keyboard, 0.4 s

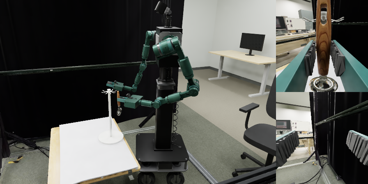R -329 691 2164, -97 -25 0, 0 0 100, 80. L -139 592 1466, -91 1 40, 40 1 91, 25. Base. Camera 957, 0 34 94, 100 0 0

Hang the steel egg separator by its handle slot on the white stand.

L> a6 w5 x25
